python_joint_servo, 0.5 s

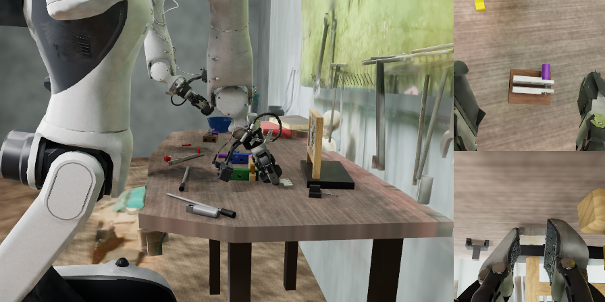R joints 20 -85 -65 -98 -91 -28 25, 443 -123 17, 47 -1 -88, -1 100 -2, 23. L joints -59 -25 131 -105 -9 -15 47, 312 480 120, 77 -26 -59, -18 -97 19, 89. Camera 214 -1083 336, 10 97 -24, 99 -11 0
right.servo_j([0.353, -1.481, -1.140, -1.714, -1.594, -0.482, 0.431])
right.gripper.move(0.023)
left.servo_j([-1.027, -0.438, 2.286, -1.835, -0.157, -0.269, 0.816])
left.gripper.move(0.089)

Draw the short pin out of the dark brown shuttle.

right.gripper.move(0.000)
left.servo_j([-0.908, 0.067, 1.945, -1.698, 0.293, 0.026, 0.634])
left.gripper.move(0.090)
